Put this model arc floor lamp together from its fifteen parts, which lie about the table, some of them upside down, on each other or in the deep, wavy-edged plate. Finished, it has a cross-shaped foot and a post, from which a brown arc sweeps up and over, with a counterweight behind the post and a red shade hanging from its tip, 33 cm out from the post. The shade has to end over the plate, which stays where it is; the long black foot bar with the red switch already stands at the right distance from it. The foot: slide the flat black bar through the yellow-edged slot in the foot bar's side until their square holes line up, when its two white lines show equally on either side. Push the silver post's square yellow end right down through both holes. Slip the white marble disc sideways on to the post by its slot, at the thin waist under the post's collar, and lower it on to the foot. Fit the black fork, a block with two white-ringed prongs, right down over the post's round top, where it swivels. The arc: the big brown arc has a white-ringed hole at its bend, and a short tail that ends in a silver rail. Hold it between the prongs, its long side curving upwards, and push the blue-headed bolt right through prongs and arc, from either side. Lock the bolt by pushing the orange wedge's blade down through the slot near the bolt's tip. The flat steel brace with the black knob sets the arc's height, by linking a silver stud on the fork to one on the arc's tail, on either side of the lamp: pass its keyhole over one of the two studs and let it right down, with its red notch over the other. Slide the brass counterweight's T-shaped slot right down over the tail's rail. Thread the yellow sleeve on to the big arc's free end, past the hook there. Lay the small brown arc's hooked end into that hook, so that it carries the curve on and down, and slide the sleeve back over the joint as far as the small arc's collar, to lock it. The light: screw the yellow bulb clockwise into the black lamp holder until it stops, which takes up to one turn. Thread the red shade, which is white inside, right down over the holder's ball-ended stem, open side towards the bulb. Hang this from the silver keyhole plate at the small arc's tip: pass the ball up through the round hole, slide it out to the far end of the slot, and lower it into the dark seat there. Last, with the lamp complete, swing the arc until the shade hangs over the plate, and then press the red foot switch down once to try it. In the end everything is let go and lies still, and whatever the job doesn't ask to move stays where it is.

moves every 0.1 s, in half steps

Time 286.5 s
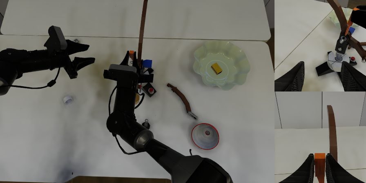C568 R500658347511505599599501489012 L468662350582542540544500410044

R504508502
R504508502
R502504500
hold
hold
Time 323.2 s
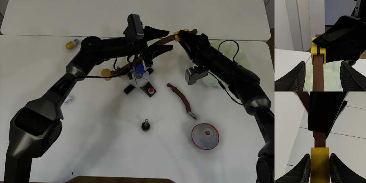C568 R535648357432509572483401496022 L529650354597508522522504403042

L493516509
L493516509
L493516509
L497514506
L496512504
L498512502
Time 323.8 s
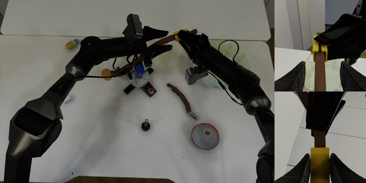C568 R535648357432509572483401496022 L529651354597509522522503403042

L500508502
L500504502
hold
hold
hold
L471494494
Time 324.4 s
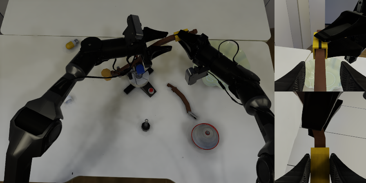C568 R535648357432509572483401496022 L529652354597510522522502403042

L443490489
L427484486504498498500
L425454494507492489500
L430434502511484485500
L442430507511482483500
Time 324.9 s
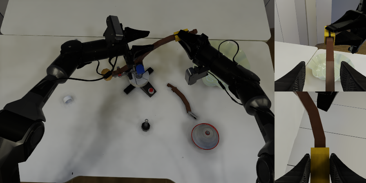C568 R535648357432509572483401496022 L514649355595508530530502404042

L441428509511478483500
L435432516509472485500
L441440515509474487500
L433444516509470487500
L427446514509468487500
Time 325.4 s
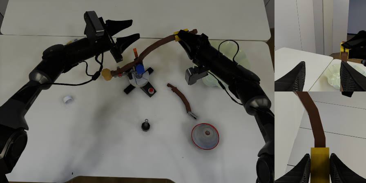C568 R535648357432509572483401496022 L502639357589499546546504411042

L433452512507472489500
R503500490498510502500 L457462508505482494500
R504502482500518502500 L480474504504492496500
R506502475500526502500 L494484501
R506500473500528500500 L500488498
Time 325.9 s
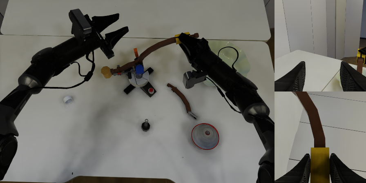C568 R536648354438508578484401497022 L495635359584495554555505416042

R506500471500530500500 L500488498
R506502471500530500500 L500488496
R506502471500530500500 L500490496
R506502471498530500500 L500492498
R504502474498528500500 L502496498
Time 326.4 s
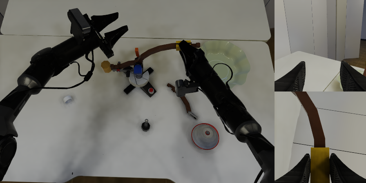C568 R536648348455507589485401500022 L494634359583494555555504417042

R502502476498526500500
R502502480500522500500
R502502480500518500500
R502502482498518500500
R502502482498516500500
